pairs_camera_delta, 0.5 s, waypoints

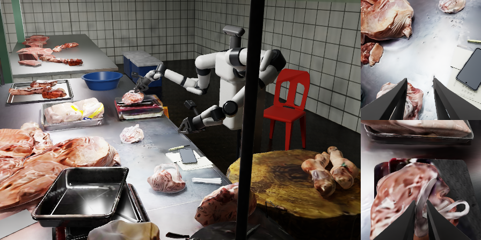R -304 -199 2415, -71 60 36, -12 -61 78, 15. L 10 48 1601, -70 37 61, 64 -6 77, 35. Camera 831, 0 -94 -34

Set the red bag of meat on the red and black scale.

R: position x=+28 y=-19 z=+83 rotation rx=+1.9 ry=-1.4 rz=+1.3 grip=-15 | L: position x=+0 y=+0 z=+0 grip=+1
